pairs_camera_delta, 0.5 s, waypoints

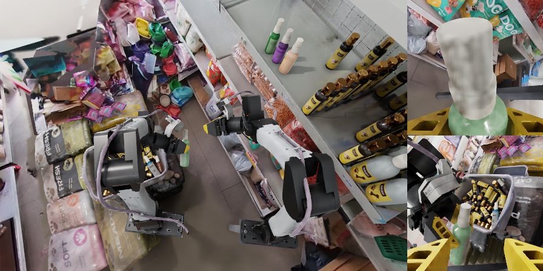R 22 -39 775, -87 0 49, 47 -30 83, 45. L -77 45 825, 83 23 51, 46 23 -86, 36. Camera 524, 2 -39 -92

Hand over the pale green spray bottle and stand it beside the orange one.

R: position x=-15 y=+4 z=+0 rotation rx=-1.2 ry=-6.0 rz=-5.0 grip=-1 | L: position x=+21 y=-21 z=-14 rotation rx=+9.1 ry=+10.6 rz=+4.9 grip=-36
